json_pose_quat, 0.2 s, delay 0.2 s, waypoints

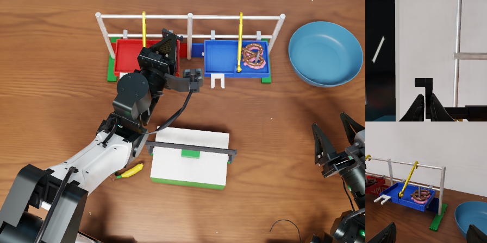R 259 -253 238, 93 36 -3, 37 -93 0, 59. L 442 64 247, 93 -36 0, -1 -2 -100, 5. Camera 28 32 901, 33 1 -94, 1 -100 -1
{"right": {"position": [0.259, -0.253, 0.238], "rotation": [0.129, -0.707, -0.134, -0.683], "gripper": 0.059}, "left": {"position": [0.442, 0.064, 0.247], "rotation": [0.392, -0.407, 0.579, -0.588], "gripper": 0.005}}

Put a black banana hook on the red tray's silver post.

{"right": {"rotation": [0.127, -0.707, -0.133, -0.683]}, "left": {"position": [0.441, 0.064, 0.234], "rotation": [0.388, -0.417, 0.583, -0.579], "gripper": 0.000}}
